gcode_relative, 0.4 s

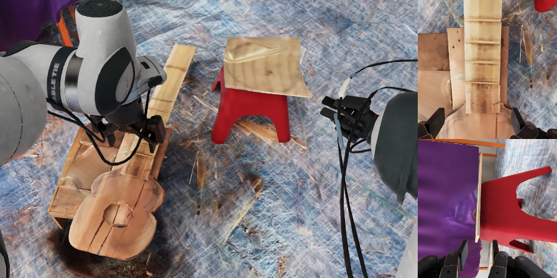R 593 -305 204, 63 76 -11, -4 -12 -99, 37. L 493 140 202, -7 -1 -100, -23 -97 2, 89. Camera 3 -4 949, 56 -2 -83, -3 -100 1

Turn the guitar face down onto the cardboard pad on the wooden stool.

T1 G91 G1 X-1.5 Y1.0 Z-2.5 A2.2 B-0.3 C-0.4 S37.6
T2 G91 G1 X-0.5 Y0.1 Z-4.6 A-0.1 B0.0 C0.1 S88.8
